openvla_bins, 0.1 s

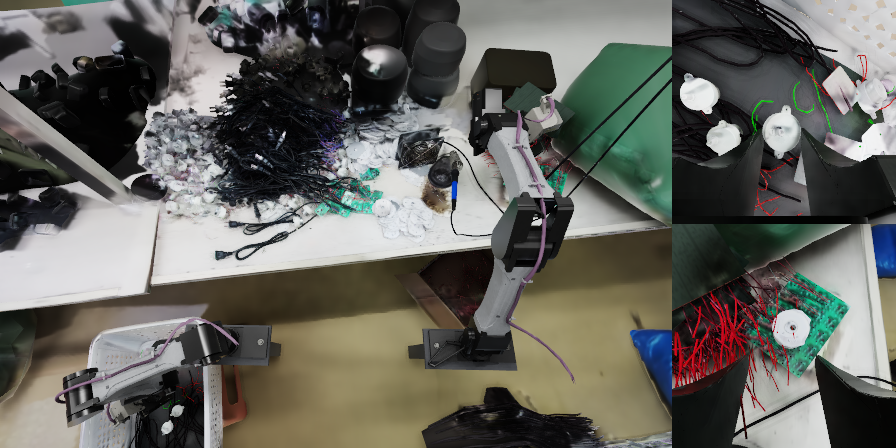R 484 -184 878, 90 1 43, 17 91 -39, 62. L -591 580 1124, -50 68 53, -65 -71 29, 34. Camera 920, -2 -37 -93

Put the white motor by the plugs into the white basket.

128 128 128 128 128 128 180 128 129 130 128 127 127 0
